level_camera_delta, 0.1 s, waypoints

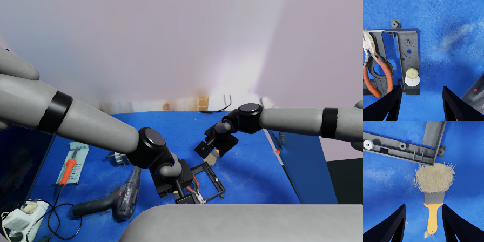R 136 570 382, 0 100 0, -65 0 76, 42. L -27 539 224, -2 100 -2, -91 -2 -42, 47. Base. Camera 643, 0 73 69, 100 0 0

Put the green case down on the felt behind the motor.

R503504510499502499520 L500500500499499501499 B500500500
